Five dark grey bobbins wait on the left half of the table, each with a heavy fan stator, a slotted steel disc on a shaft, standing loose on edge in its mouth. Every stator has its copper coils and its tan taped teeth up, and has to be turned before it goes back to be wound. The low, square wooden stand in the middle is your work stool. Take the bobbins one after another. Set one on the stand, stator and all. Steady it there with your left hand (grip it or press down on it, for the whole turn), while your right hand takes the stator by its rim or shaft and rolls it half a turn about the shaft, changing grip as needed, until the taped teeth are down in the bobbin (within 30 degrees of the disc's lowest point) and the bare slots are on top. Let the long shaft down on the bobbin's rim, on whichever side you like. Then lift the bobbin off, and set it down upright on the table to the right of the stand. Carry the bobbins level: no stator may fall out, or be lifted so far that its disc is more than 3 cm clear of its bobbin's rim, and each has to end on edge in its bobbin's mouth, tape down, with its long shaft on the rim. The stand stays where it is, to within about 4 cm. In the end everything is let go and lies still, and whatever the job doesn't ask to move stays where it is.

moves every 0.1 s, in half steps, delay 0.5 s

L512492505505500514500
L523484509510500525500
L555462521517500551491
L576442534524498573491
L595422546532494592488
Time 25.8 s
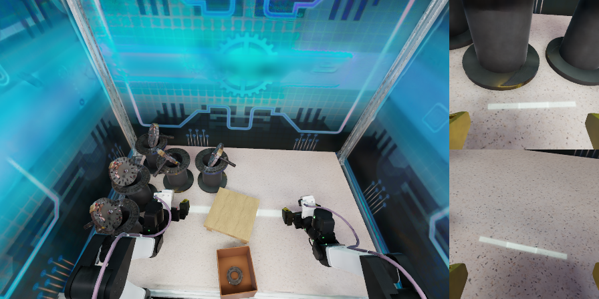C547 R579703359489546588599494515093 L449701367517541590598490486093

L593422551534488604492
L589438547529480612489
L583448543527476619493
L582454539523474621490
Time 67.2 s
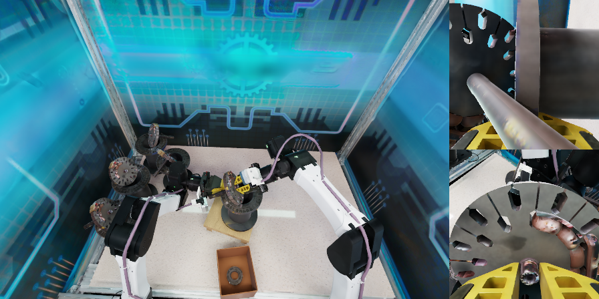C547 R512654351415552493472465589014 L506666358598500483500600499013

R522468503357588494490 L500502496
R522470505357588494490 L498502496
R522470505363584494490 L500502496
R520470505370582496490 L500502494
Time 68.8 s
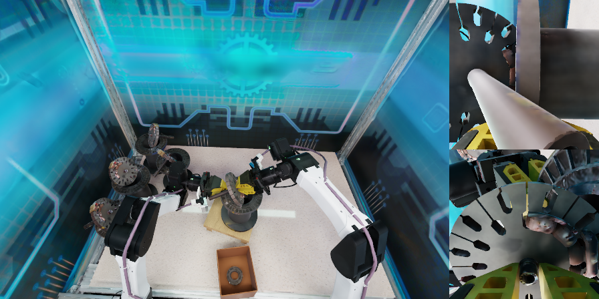C547 R513653350412547493548586484013 L505666358598500482500600499013

R511502509492508498490 L500490498
R511502509492508498490 L500490498
R511502509494508498490 L500490498
R510502507494506498490 L500490498
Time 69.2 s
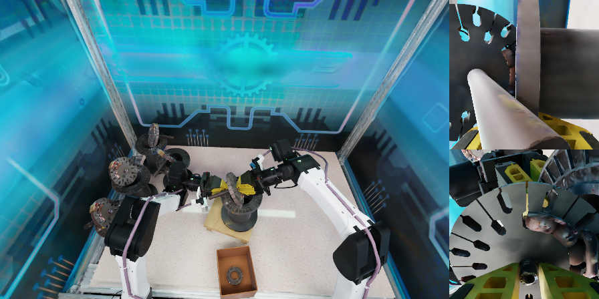C547 R513653350411545493546587484013 L505666358598500482500600499013

R510502505496506498490 L500490496
R508504506 L500492496
R508504504 L500492496
R508504504 L500492496
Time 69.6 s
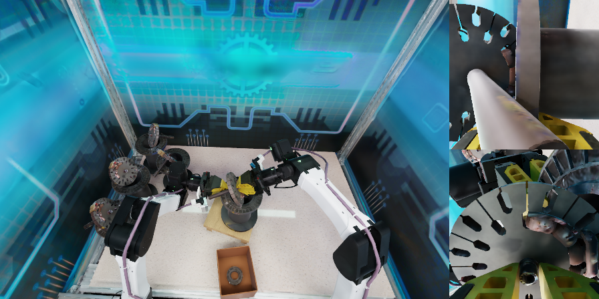C547 R513653350411545493545587482013 L505666358598500482500600498013

R506504504 L498492494
R506502502 L500492494
R506502502 L498492496
R506502502 L498492496
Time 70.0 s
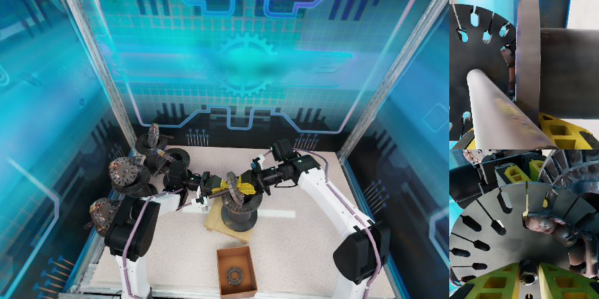C547 R513653351410544493544587480013 L506666358598500482500600498013

R506502502 L498494496
R506502502 L498494494
R504502502 L498494494
R504502502 L498494496
R504502502 L498494494
R504502502 L498494494
R504502502 L498494494
L498494494
L498494494
L498496494504504498490
L498496494504504498490
L498496494506504498490
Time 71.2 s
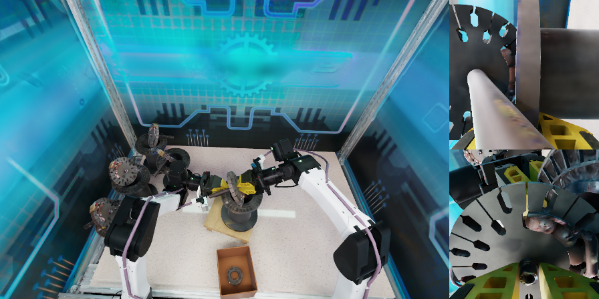C547 R514652351410544494544587479013 L506666358598500482500600497013

R498504500 L498498496506504500490
R496504500 L498498496508504500490
R496504500 L500498496508504500490
R496504500500498500514 L500498496508504498490
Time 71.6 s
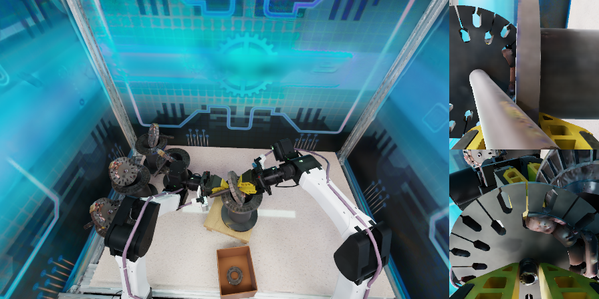C547 R514652351411545495545587478013 L506665358598500483500600496013

R496504500500498500514 L500498496508504498490
R496504500500498500512 L500498496508504500490
R490494493500494506500 L500500502508502498490
R490494493498494506500 L500500504508500498490
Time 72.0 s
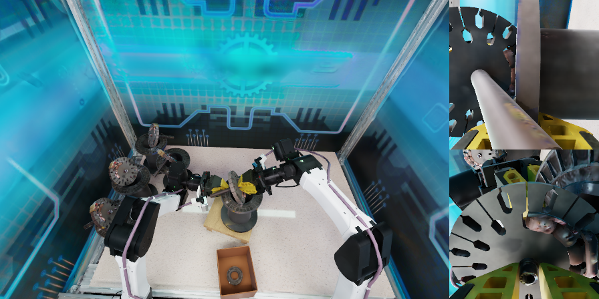C547 R514652351411545495545587478013 L506665358598499483500600494013

R490494493498494506500 L500498506506498498490
R508484494498494506500 L500498508506498498530
R528472494500494506500 L503498512506494498530
R554458497505502516500 L503500518506490498522
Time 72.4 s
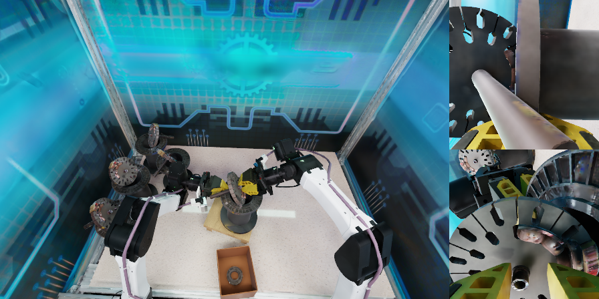C547 R516654352412548497547585478026 L505665357598500480499600495013

R568444498510510525500 L503506518504488498500
R574448492516516535510 L505508520504488498500
R573444486525520543510 L505508520502486498500
R564450490533518546511 L485506525500480498500
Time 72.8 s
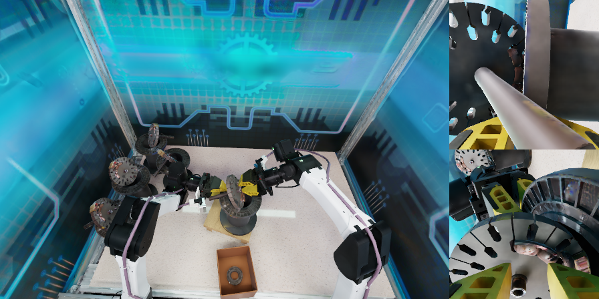C547 R517656352413549496549584476026 L505665355597500476499600495030

R552454499537514546506 L466506530498474498500
R536452504543508544507 L442510543498458500500
R528448504547502541505 L421510557498444500500
R516444499548498537506 L423514591502422500500
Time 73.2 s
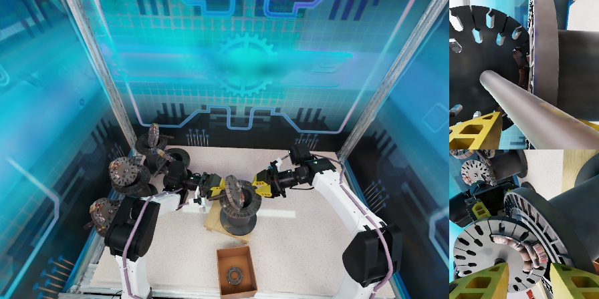C547 R530658353411545504542586469032 L505664355597500475499600498041

R508444498550496533500 L433528624504402502500
R502444494548494527505 L445544652502388502500
R498444494548494525500 L448550663502378502500
R494442494547494521500 L447544659502376502505
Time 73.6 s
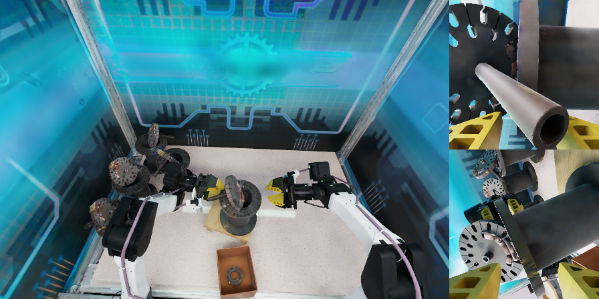C547 R542665353407531519524591467043 L500666356598500481499600497041

R490450493545494519500 L449542649500376500505
R488456493539494516500 L453538621500388498500
R483464491535494514500 L456532597500398498500
R479464489531494510500 L452522573502416496500
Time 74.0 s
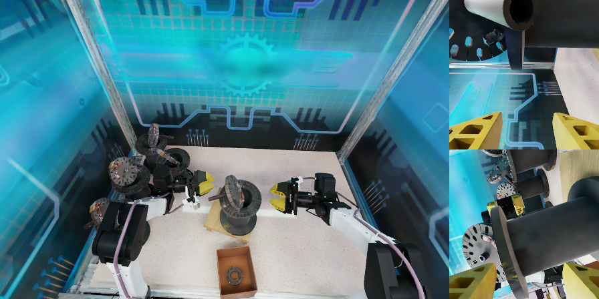C547 R545670353405519526512596474049 L491669369599500517500600499041

R477460489529494508500 L449514557502428496500
R479458491524494507500 L450510543502446496500
R481460491520494505500 L456510531502460496500
R483466491516494505500 L463508522502470496500
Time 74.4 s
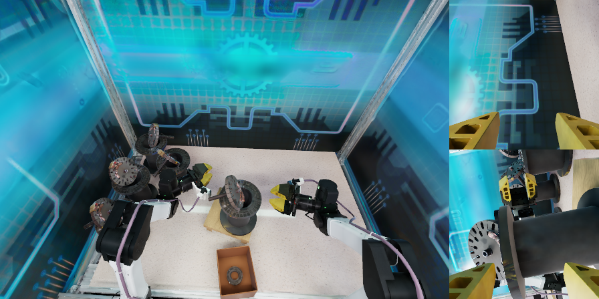C547 R545671353405509530504599485050 L489674386580503560499600498045

R485470491514494503500 L469508516502476496500
R483472491514494503500 L473508514502480496500
R483472491514494503500 L475508512502480496500
R488474493514494501500 L479504511504484496500
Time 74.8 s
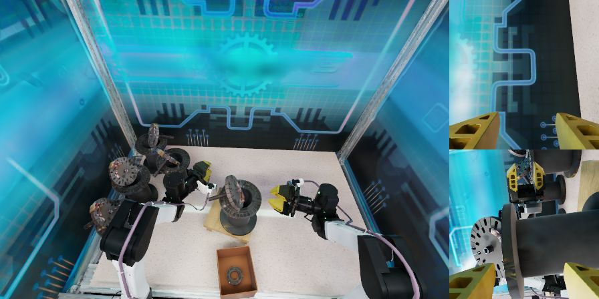C547 R544670353405504530501600490050 L487675392564503577498600497045

R494480494510496501500 L483500511504486496500
R498486498508498502500 L488494509504490496500
R498488498506498500500 L492492504502494498500
R498492498 L498496502
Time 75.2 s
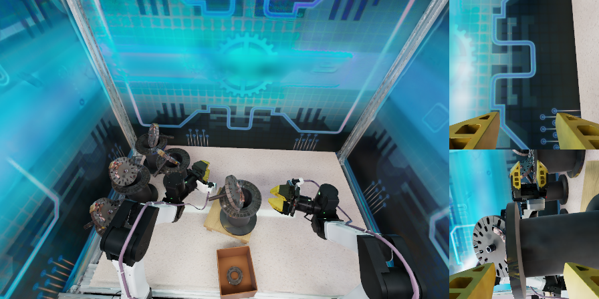C547 R544669352405503530501600492050 L485676393560503580498600497045

R498496498
R500496498
R500496500
hold
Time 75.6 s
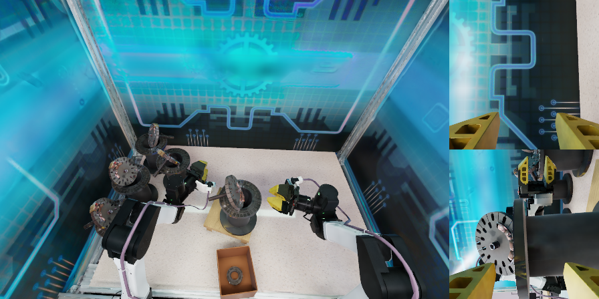C547 R543667352404501529500600496050 L483676394555502584500600498045

hold
R500496500
R500496500
R500494500
R500496500
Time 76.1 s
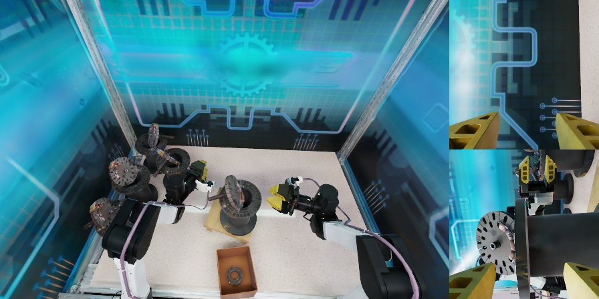C547 R542667352404501529500600497050 L483676394554501584500600498045

R500496498
R500496498
R500496498
R492494492500496502500
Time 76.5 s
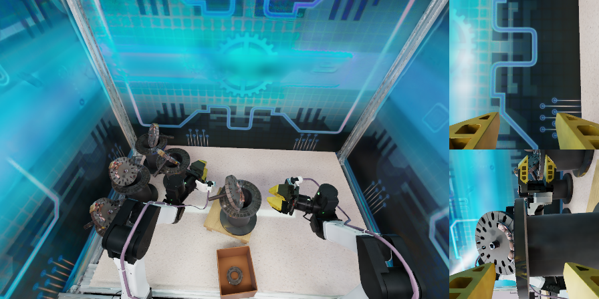C547 R542667352404501528500600497050 L483676394554501584500600498045

R483494487500490502500
R467494480500484500500
R456492475500478500500
R450494473500480500500
R448500473498482500500
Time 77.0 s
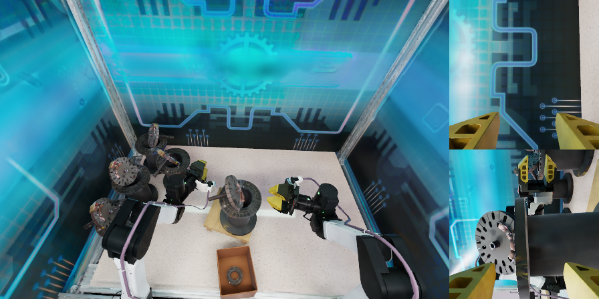C547 R542667352404501528500600497050 L483676394554501584500600498045

R455504479498488500500
R461504486498492500500
R474502496498498500496
R482502503
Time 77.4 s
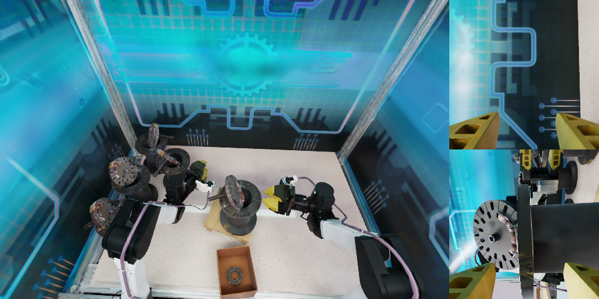C547 R537665349402501520500600498050 L483677394554502584500600498045

R488504509498504500495
R493504510498506500500 L500496500
R493504510
R493502510
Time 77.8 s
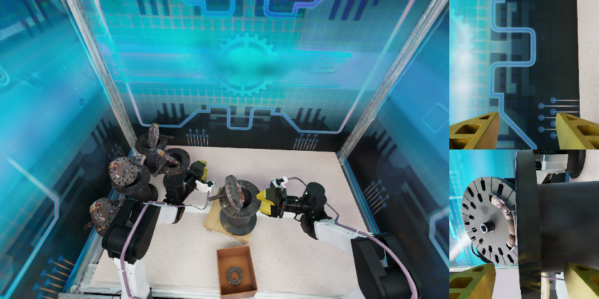C547 R529665344401501511501600498050 L483677394554502584500600497045

R493504510
R493504510
R493504510
R493502510
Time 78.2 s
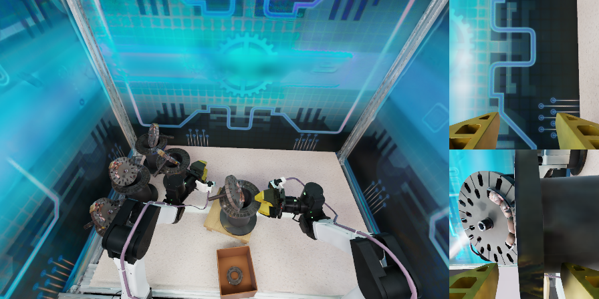C547 R528665344400501509501600498045 L483677394554502584500600497045

R494502508
R496504506
R498504504
hold
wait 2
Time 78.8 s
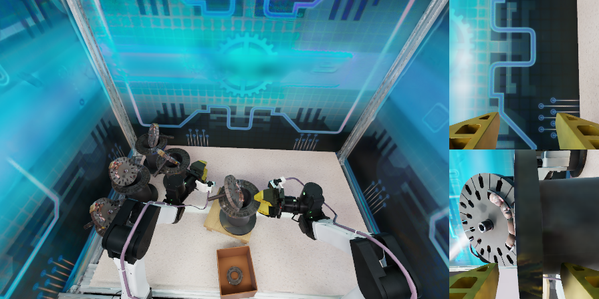C547 R528665344401501511501600498045 L483677394554502584500600497045

hold
hold
R500502500500498500476
R500500500500498500476
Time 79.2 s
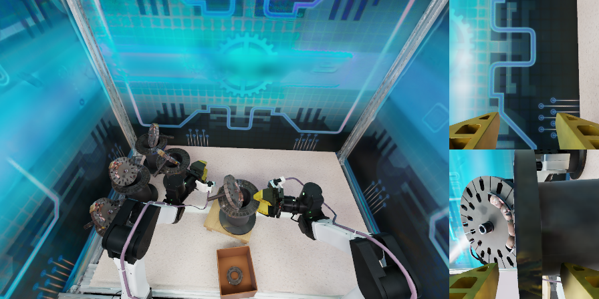C547 R527665345401501512501600498045 L483677394554502584500600497045

R502498498500498500467
R502494498500498500479
R502498496498498500488
R502500496496498500489
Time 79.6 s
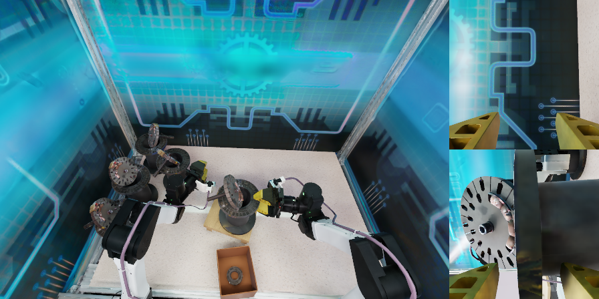C547 R527665345401501512501600498039 L483677394554502584500600497045

R502500496496498500489
R502500496
hold
R502498498
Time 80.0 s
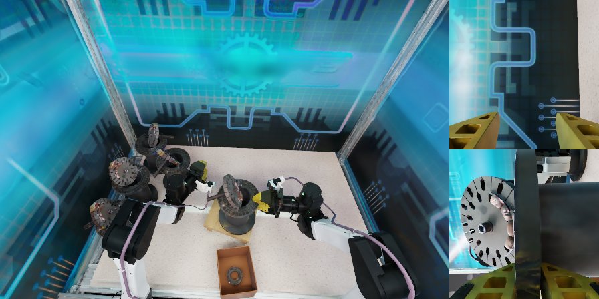C547 R527665345401501512501600499013 L483677394554502584500600497045

R502496498
R502492498
R502486498
R502476498
R502466498
R502458498
R504450494
R504448492
R503446490
R503448490
R503450490506498504490
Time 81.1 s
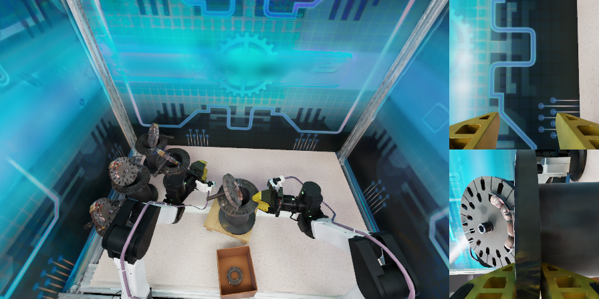C547 R527664346401501512501600498013 L483677394554502584500600497045

R503452490508498504490
R503452490508498504490
R503452490508498504490
R503452488508498504490
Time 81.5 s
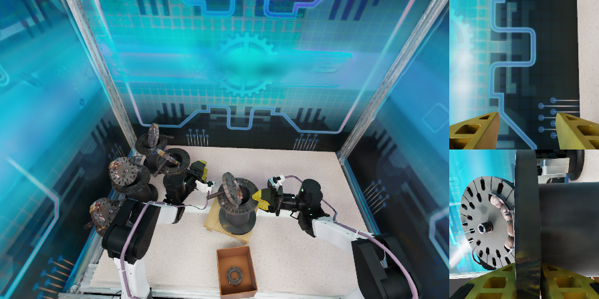C547 R527664347401503513502600494013 L483677394554502584500600497045

R503454490510496503490
R502458492514496503490
R502460494518496505490
R502464496520496505490
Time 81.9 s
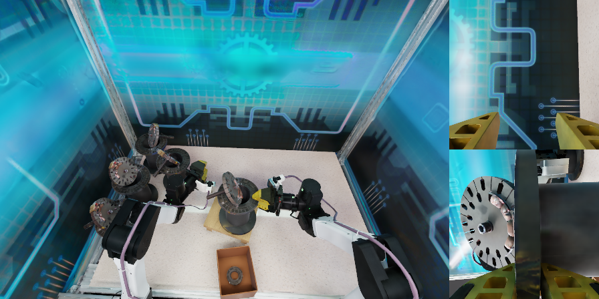C547 R527663347401503513502600493013 L483677394554502584500600497045

R502464496520496505490
R502466496522496505490
R500468494524496505490
R500468496524496503490
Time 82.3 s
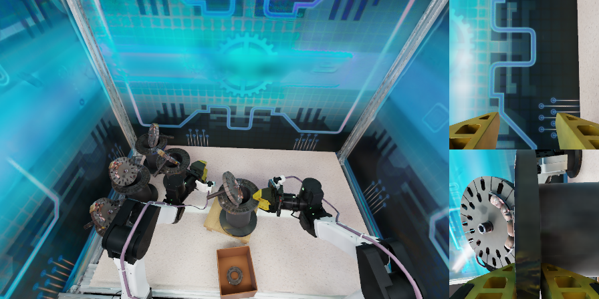C547 R527662346401504514503599488013 L483677394554502584500600498045

R500468498524498503490
R500470500524500503490
R500470504524502503490
R500474506522502503490
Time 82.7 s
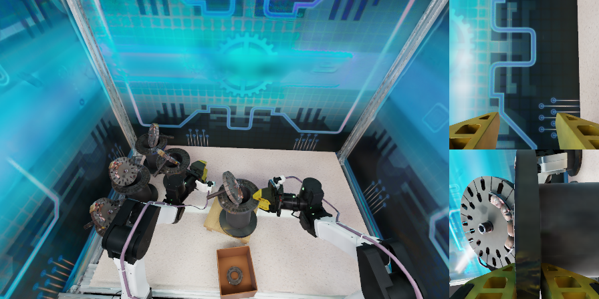C547 R527662346401504513502599486013 L483677394554502584500600498045

R500478506520502503490
R500486504516502501490
R500492502510502501490
R500496502506502502490
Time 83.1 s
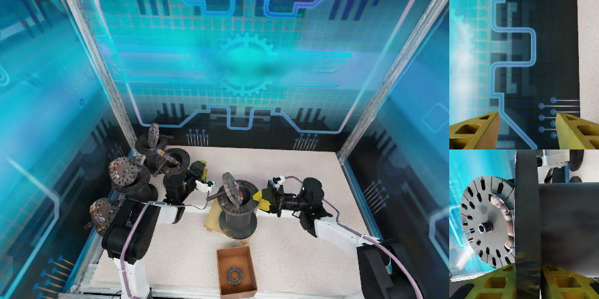C547 R527661345401503511502599486013 L483677394554502584500600498045

R500498504
R500498504
hold
hold
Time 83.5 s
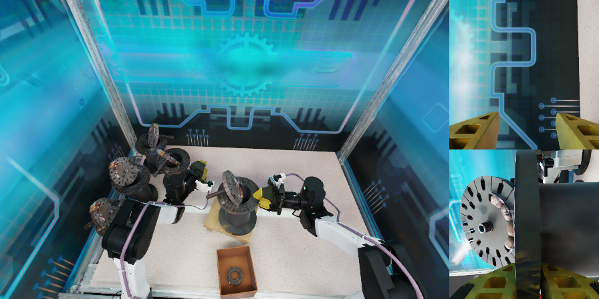C547 R527659345401502511501600493013 L483677394554502584500600498045

hold
hold
hold
hold
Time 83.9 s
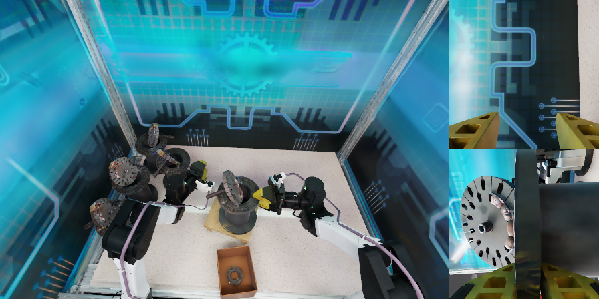C547 R527658345401502511501600495013 L483677394554502584500600498045

hold
R507498520504504500490
R514496535504508500490
R526496565504512500490
R536494592504516500490
R549504623500520500490 L498500500500490500500
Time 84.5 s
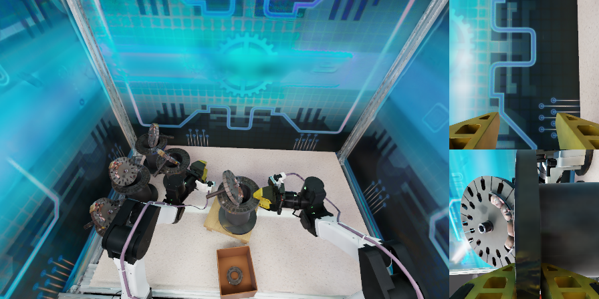C547 R527658345401501511501600494013 L483677394554502584500600498045

R558518641496522498490 L494502500500478500500
R563530647492522498490 L488506501500458500500
R567534644490520499490 L474514502500440500500
R568538636490518499490 L458522502498420500500
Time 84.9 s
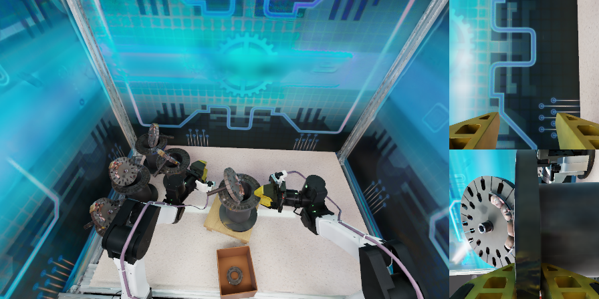C547 R528656348401501513500600497013 L483677394554502584500600498045

R570540630490516499490 L442526503498406500500
R571544624490516499490 L428528504500394500505
R575546618490514499490 L420532505500388500505
R579550610490514499490 L416538507498384500500
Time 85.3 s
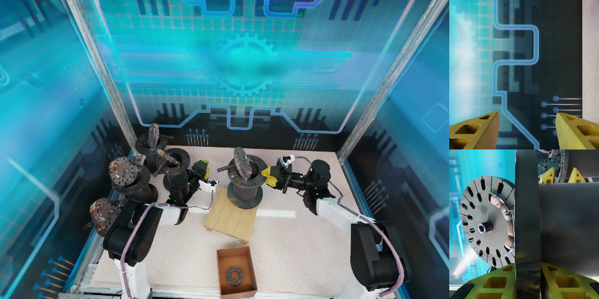C547 R537654368403500523500600500013 L485675394547501588500600499045

R580552605490514501490 L414546503496382500500
R584554597490514501490 L416550495494388502500
R586556591490512501490 L419560489490396505500
R583556579490512501490 L427564484486410507500
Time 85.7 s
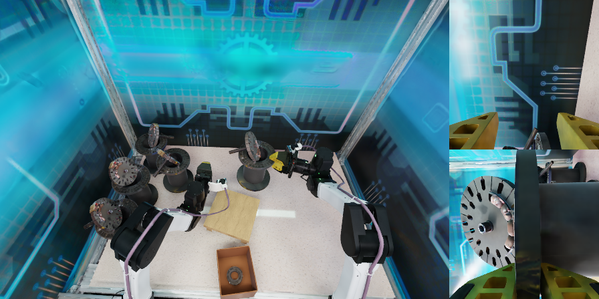C547 R548657389405500533500600500013 L484675393512500599500600500049

R580554569490510501490 L435564484484422507500
R571550556490508501490 L447562483483438509500
R563546548490506501490 L455560487485452509500
R550542535490506501490 L465560488485466509500
